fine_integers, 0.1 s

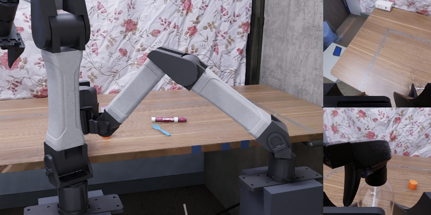R 423 225 57, 98 18 -3, 18 -98 2, 56. L 345 392 256, 64 27 -72, 37 -93 -2, 61. Camera -797 310 430, 92 -29 -26, -30 -95 0
42282,22466,5682,-21659,-2204,-21002,5595,34509,39204,25606,-27268,-5143,-10881,6079

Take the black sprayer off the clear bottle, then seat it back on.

42405,22193,5685,-21720,-2234,-21049,1548,34863,39743,25383,-26977,-5808,-11271,6086
